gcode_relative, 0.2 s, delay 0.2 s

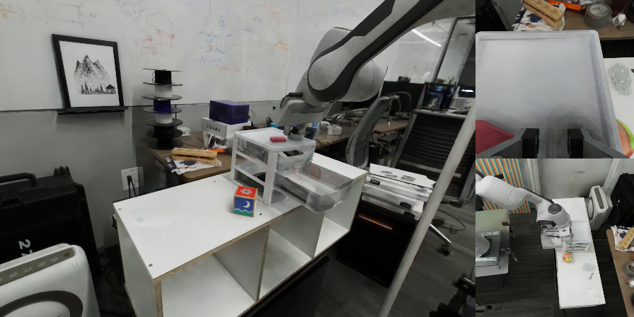R 686 -31 501, 38 -1 -93, -4 -100 -1, 22. Camera 268 534 668, 71 -61 -37, -63 -78 7

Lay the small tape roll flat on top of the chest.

G91 G1 X-21.5 Y5.1 Z19.4 A0.1 B0.8 C0.5 S22.6
